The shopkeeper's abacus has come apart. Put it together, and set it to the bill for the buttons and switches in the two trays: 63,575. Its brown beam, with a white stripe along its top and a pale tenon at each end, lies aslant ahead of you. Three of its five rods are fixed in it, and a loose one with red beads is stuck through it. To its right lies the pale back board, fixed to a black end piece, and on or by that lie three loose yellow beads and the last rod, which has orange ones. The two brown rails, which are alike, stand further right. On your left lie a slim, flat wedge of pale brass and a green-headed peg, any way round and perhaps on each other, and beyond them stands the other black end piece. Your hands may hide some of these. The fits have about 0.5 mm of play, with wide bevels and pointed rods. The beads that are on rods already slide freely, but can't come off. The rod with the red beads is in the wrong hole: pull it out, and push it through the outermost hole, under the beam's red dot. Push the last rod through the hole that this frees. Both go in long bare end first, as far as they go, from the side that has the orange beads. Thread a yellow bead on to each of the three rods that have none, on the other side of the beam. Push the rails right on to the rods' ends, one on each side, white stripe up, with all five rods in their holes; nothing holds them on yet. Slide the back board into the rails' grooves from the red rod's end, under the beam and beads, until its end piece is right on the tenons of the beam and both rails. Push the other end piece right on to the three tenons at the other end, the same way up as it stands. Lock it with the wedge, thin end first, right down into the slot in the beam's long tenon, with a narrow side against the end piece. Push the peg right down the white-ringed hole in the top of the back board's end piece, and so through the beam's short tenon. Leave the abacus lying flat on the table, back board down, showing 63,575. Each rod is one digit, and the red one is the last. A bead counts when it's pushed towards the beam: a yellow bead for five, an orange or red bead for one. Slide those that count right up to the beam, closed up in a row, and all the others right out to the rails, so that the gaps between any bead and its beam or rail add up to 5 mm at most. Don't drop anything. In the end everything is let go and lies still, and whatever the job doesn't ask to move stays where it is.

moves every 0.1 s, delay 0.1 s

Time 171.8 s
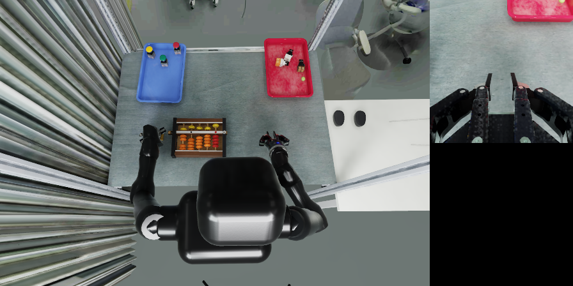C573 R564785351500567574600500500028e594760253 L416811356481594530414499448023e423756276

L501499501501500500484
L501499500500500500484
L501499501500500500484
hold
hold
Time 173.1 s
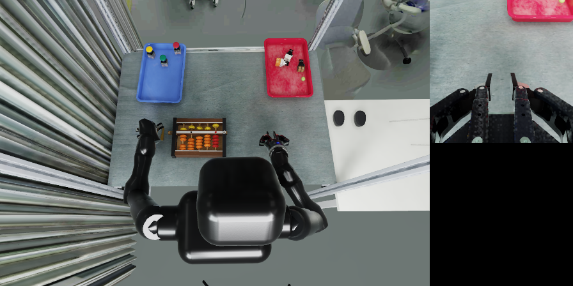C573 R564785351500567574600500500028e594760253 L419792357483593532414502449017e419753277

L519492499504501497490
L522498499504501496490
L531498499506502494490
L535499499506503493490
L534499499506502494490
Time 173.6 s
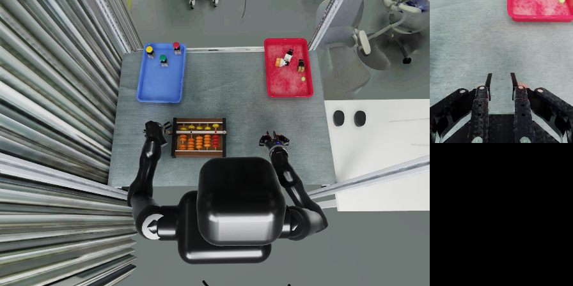C573 R564785351500567574600500500028e594760253 L433789358492590542413514453017e423756274

L535498499506501493490
L535499498506502494490
L535499498506502494490e529513489
L536499498506502493490e533513488
L535499499506502493490
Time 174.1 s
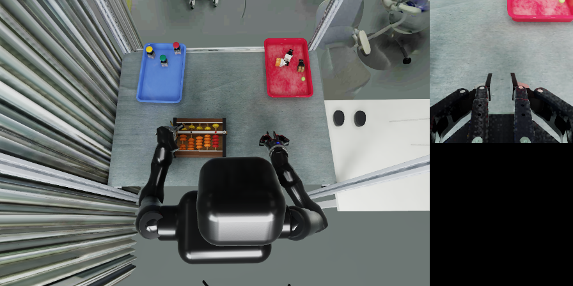C573 R564785351500567574600500500028e594760253 L451787358503584554414529458017e434762270

L534499499506502493490
L537499499506502493490
L535499498506502494490
L536499498506503494490
L537499498506503493490
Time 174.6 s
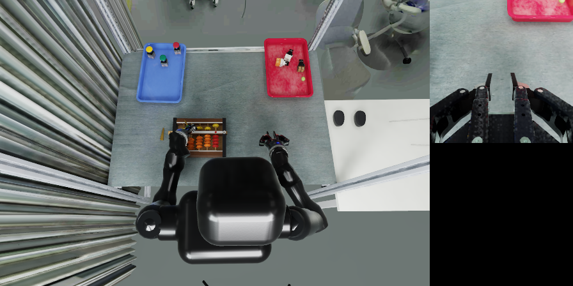C573 R564785351500567574600500500028e594760253 L468786359513576564417543466017e446765265

L535499498506502493490
L534499498506502494490
L537499498506503493490
L535500497505502493490e507501495
L534500497505502494490e502500496
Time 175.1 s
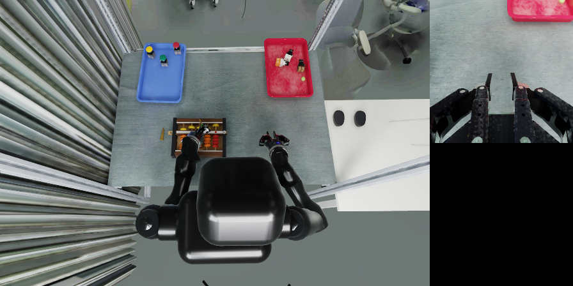C573 R564785351500567574600500500028e594760253 L485784359523566572421556474017e456766261

L533500498506503495490
L533501498505503495490
L532501498504502495490e505500499
L529500498504502495490e499500502
L521500499504502497490
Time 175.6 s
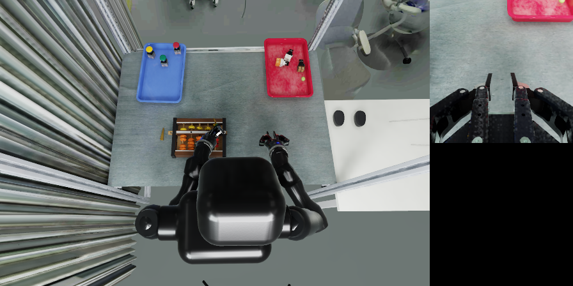C573 R564785351500567574600500500028e594760253 L503783359532554578427566484017e459766259

L517501500503501497490
L516501499502501497490
L509502498e488500507
L503502498493491484490e500500499
L497501501486481471490
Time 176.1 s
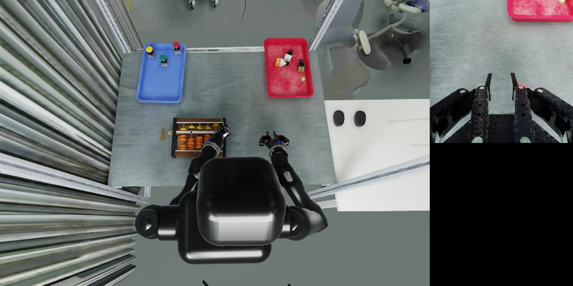C573 R564785351500567574600500500028e594760253 L509783359535549579437575482017e461766259

L500501499483477464490
L501501498483477464490
L498502499484478466490
L498501500484478466490
L498501500483477465490
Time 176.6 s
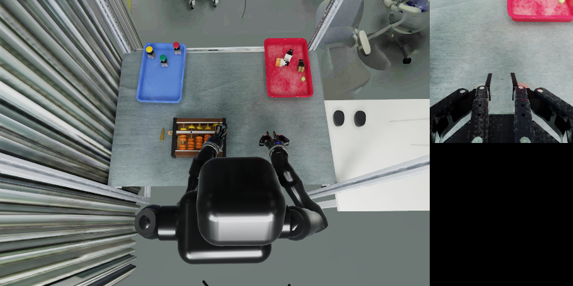C573 R564785351500567574600500500028e594760253 L509783359535550579511582444017e466766256

L498501500483477465490
L498503500483478466490
L498503500484478466490
L498503499484478466490
L500504498483478466490e495501500
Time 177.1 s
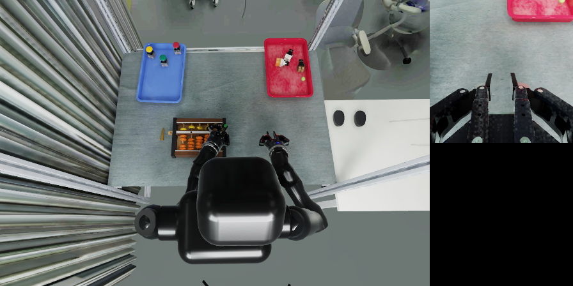C573 R564785351500567574600500500028e594760253 L509782360535550579573538444017e465766256

L501503498488495478490e481502508
L500502499495513490490
L495502502498515493490
L495503503498513493490
L495507502499507496490e469498516
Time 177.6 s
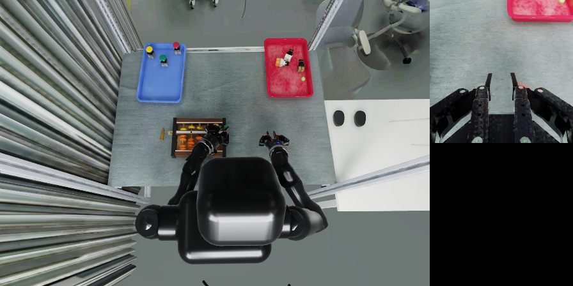C573 R564785351500567574600500500028e594760253 L511783358558548566575500434017e456766261

L495508503e472498512
L497510500
L498508500500501500490
L498508500
L498508500e488498506
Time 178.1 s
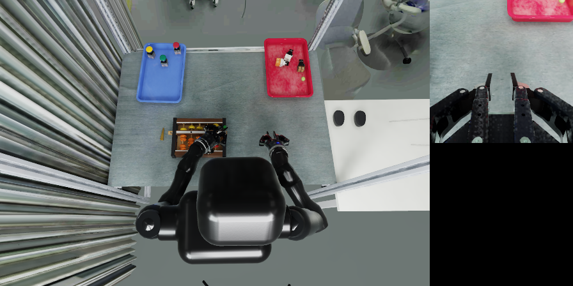C573 R564785351500567574600500500028e594760253 L510786359560547565574500433017e449766264

L499505500e489498506
L497503501
hold
hold
hold
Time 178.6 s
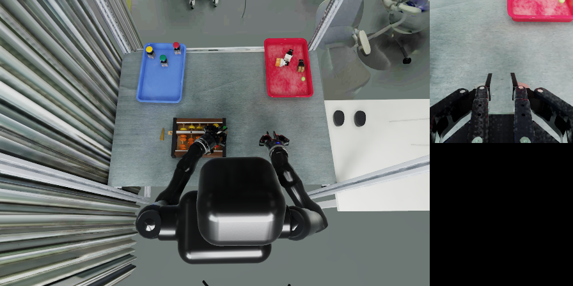C573 R564785351500567574600500500028e594760253 L509788359560547565574500432017e446765265

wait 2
L500502499500501501490
L500505499
L500506499
L499507499
L499508499e492498504
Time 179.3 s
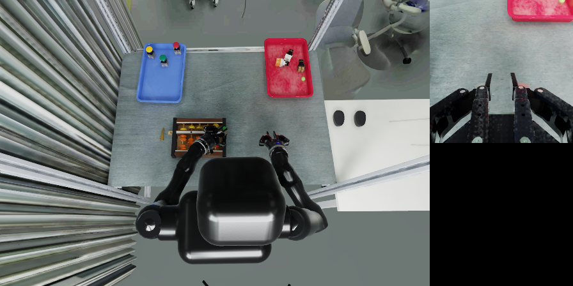C573 R564785351500567574600500500028e594760253 L509790359560547565573500432017e445765266

L500509498e491498504
L499507499
L499508499
L499510499
L499509498
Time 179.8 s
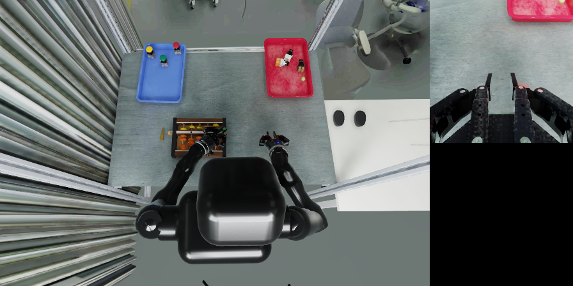C573 R564785351500567574600500500028e594760253 L509792359560546565573500432017e443765267

L499509498
L499510498e495499503
L499511498e494498503
L499510498
L499509498
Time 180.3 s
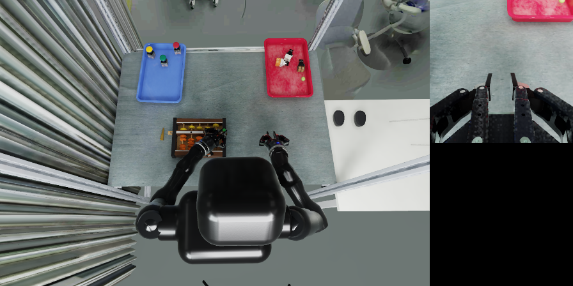C573 R564785351500567574600500500028e594760253 L509796358560547565573500432017e442764267

L499510498
L499510498
L499509498
L499508498
L499506498
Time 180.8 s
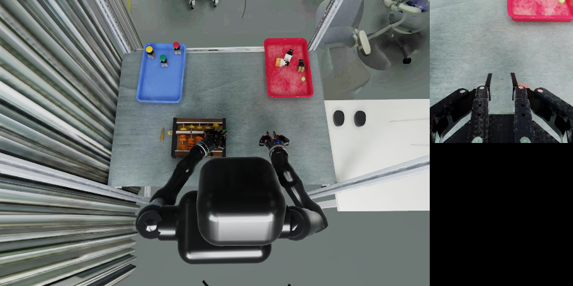C573 R564785351500567574600500500028e594760253 L509798358560546565573500432017e442764268

L499505498
L499505498
L499505498
L499505498
L499506498
L499505498
L500503499499500501514
L500500500500500500514
L500486500500500500511
L500472500
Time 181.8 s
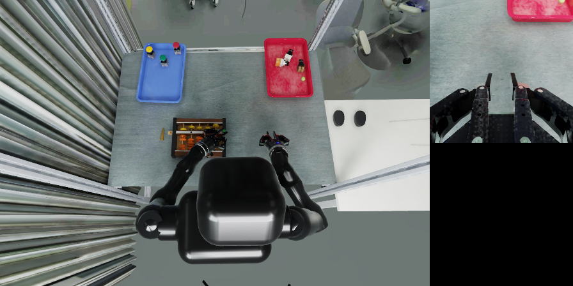C573 R564785351500567574600500500028e594760253 L509798358560547565573500432028e442764267

L485477498499496500500
L470490494496492502500
L476499494496494502500
L477500495497494501500
L468502493496492502500
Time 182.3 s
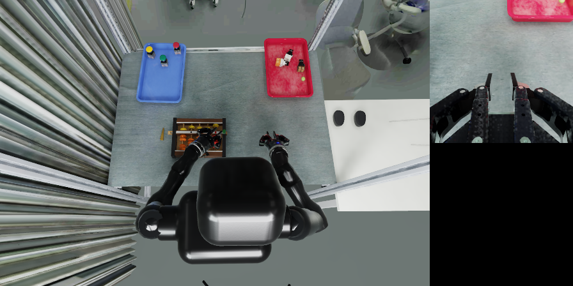C573 R564785351500567574600500500028e594760253 L499791356553551568579499439029e437764262

L465504492495491502500
L466504492495491502500
L465503492495491502500
L466504492495492502500
L466504492495492502500
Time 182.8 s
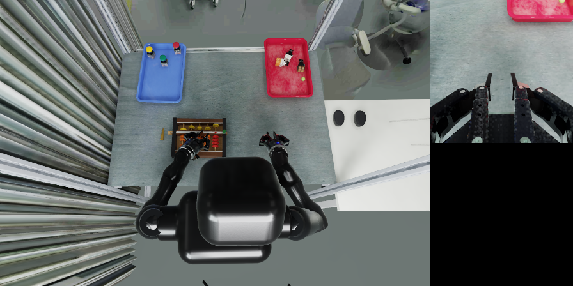C573 R564785351500567574600500500028e594760253 L482792353540559570588497453029e432764255

L464503492495491502500
L466503493495491502500
L466504492495491503500
L465503492495491503500
L466503492495492502500
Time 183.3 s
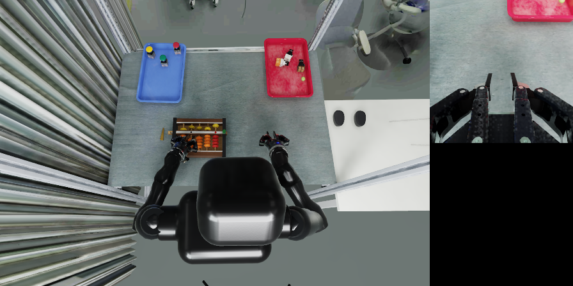C573 R564785351500567574600500500028e594760253 L466794349527567569594497467029e427763250

L466503493496492502500
L465503492496491502500
L468503492495492502500
L480502495497495502500
L484500497498496501500
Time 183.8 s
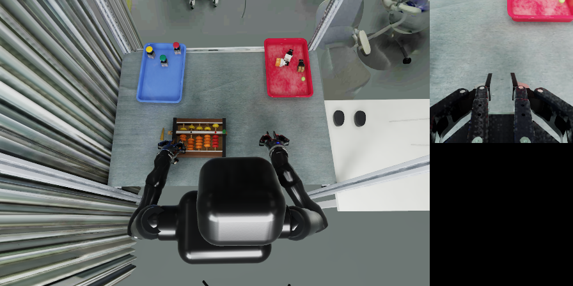C573 R564785351500567574600500500028e594760253 L449796346514573567598498481029e423761246

L483501496498496501500
L483501496498496501500
L487501496498497501500
L489500497499497501500
L491500498499498501500e491496500
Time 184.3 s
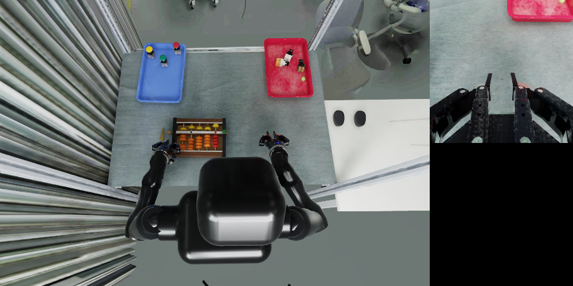C573 R564785351500567574600500500028e594760253 L442796344509575565599499487029e421760245

L492500498498498501500e490495501
L493499499
L494499499500499500500
L494500498499498500500
L496500498
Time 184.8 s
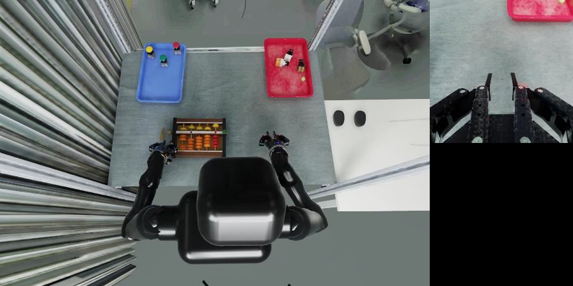C573 R564785351500567574600500500028e594760253 L438797343506577563600499491029e418759245

hold
hold
hold
hold
hold
hold
